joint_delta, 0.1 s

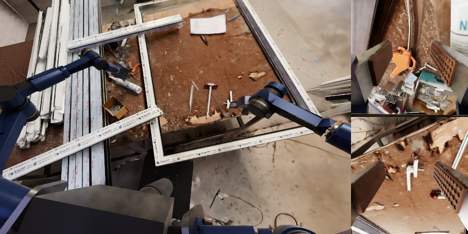R joints -9 16 -110 -96 -60 53, 498 -428 159, 25 1 -97, 0 100 1, 58. L joints 13 64 -40 93 -44 -90, 727 309 66, 47 -1 -88, -73 56 -40, 47. Camera 142 -175 874, 34 12 -93, 14 -99 -7

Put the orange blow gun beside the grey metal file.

R500500500500500500501 L504513515496506509482
